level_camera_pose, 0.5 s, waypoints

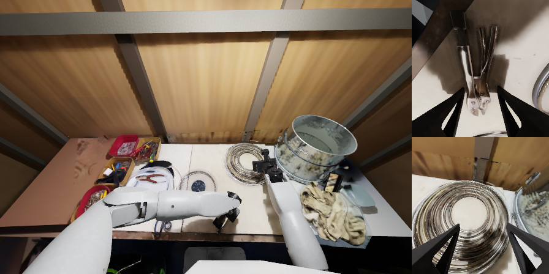R 352 736 438, 8 62 78, 99 -17 3, 89. L 113 843 169, 0 100 1, -74 0 67, 62. Base. Camera 861, -1 75 66, 100 1 0
R588684359508562578599483503089 L528711292500600501426500567062 B500500500

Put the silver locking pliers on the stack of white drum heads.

L529711292501600500426500567000
